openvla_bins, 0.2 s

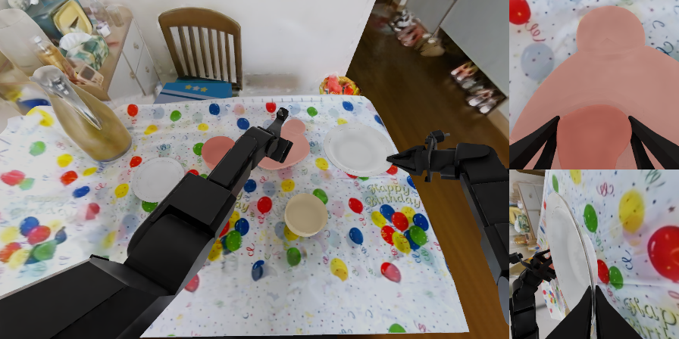R 384 -28 635, -71 -6 70, 49 67 56, 3. L 67 -76 724, 33 -3 94, 84 47 -28, 70. Base. Camera 605, 0 -51 -86

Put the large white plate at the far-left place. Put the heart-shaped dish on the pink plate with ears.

128 128 128 128 128 128 0 133 129 127 128 130 126 218 128 128 128
